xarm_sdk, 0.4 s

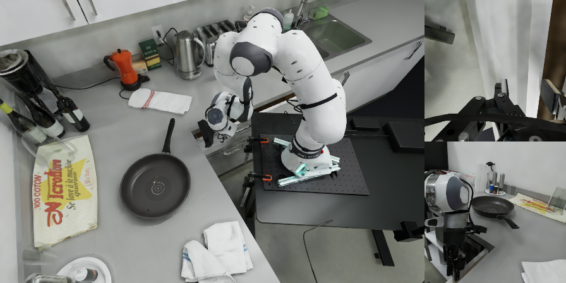R 338 -241 188, -11 -44 -89, 38 -85 37, 40. Camera 359 527 1218, 3 -56 -83, -100 -5 0
arm.set_servo_cartesian([337.6, -241.3, 187.7, 157.3, 15.2, 17.8])
arm.set_gripper_position(397)

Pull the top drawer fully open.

arm.set_servo_cartesian([341.0, -237.9, 168.6, 163.4, 16.8, 10.7])
arm.set_gripper_position(395)
